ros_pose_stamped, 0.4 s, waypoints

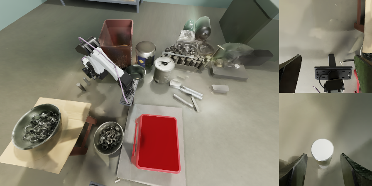R 446 -474 100, 88 -32 -35, -34 -94 0, 54. L 270 351 510, 46 -1 -89, 0 -100 1, 87. Camera -150 0 811, 11 -46 -88, -97 -24 0
right_pose: {position: {x: 0.4465, y: -0.4740, z: 0.1001}, orientation: {x: 0.809, y: -0.144, z: 0.562, w: 0.099}}
right_gripper: {position: 0.0536}
left_pose: {position: {x: 0.2700, y: 0.3511, z: 0.5101}, orientation: {x: 0.971, y: 0.003, z: 0.238, w: 0.003}}
left_gripper: {position: 0.0870}

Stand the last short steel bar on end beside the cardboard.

right_pose: {position: {x: 0.3650, y: -0.4443, z: 0.1373}, orientation: {x: 0.885, y: -0.158, z: 0.430, w: 0.076}}
right_gripper: {position: 0.0544}
left_pose: {position: {x: 0.2699, y: 0.3510, z: 0.5102}, orientation: {x: 0.971, y: 0.003, z: 0.239, w: 0.004}}
